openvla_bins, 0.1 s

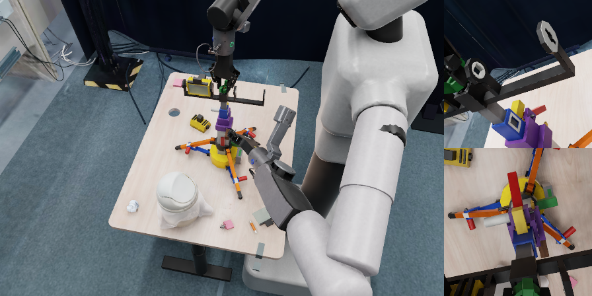R 6 -187 1067, -1 60 80, 89 37 -27, 22. L 51 -41 1056, -32 -44 84, 82 30 48, 40. Camera 1121, 0 -60 -80

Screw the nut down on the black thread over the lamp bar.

127 128 128 128 146 153 38 128 128 128 128 128 128 146
